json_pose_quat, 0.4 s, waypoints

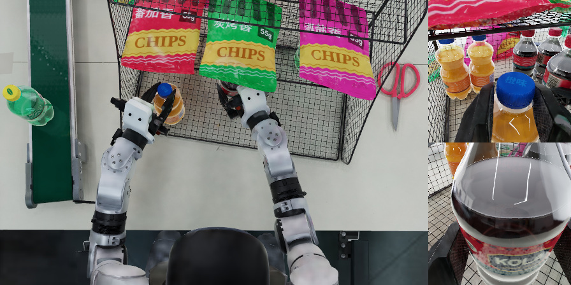R 426 -22 86, 85 47 -25, 48 -88 -2, 61. L 373 111 170, 89 -44 -11, -44 -90 1, 28. Camera 79 7 995, 22 1 -97, 3 -100 0
{"right": {"position": [0.426, -0.022, 0.086], "rotation": [0.159, -0.767, -0.189, -0.592], "gripper": 0.061}, "left": {"position": [0.373, 0.111, 0.170], "rotation": [0.155, 0.728, -0.163, 0.648], "gripper": 0.028}}

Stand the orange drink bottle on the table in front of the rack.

{"right": {"position": [0.429, -0.018, 0.095], "rotation": [0.162, -0.758, -0.197, -0.600], "gripper": 0.045}, "left": {"position": [0.375, 0.109, 0.179], "rotation": [0.158, 0.718, -0.164, 0.658], "gripper": 0.015}}
